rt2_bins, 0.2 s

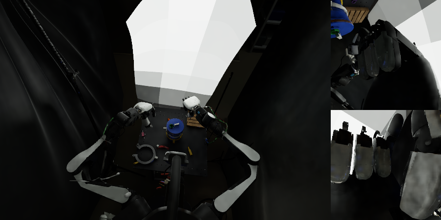R 583 -60 153, -5 57 -82, -89 -40 -22, 18, tips 38 95 67, 41 51 72, 22 74 4, 36 74 -10, 49 73 -28. L 455 157 211, -15 -64 -75, 99 -9 -12, 64, tips 22 -115 86, 21 -25 88, 23 -73 23, 40 -70 13, 57 -68 2. Camera -108 38 1168, 56 4 -83, 11 -99 3

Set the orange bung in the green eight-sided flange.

0 135 142 95 125 128 162 187 128 128 128 128 128 128 128 128 128 128 128 128 128 128 128 128 128 128 128 128 128 64 128 128 128 128 128 128 128 128 128 128 128 128 128 128 128
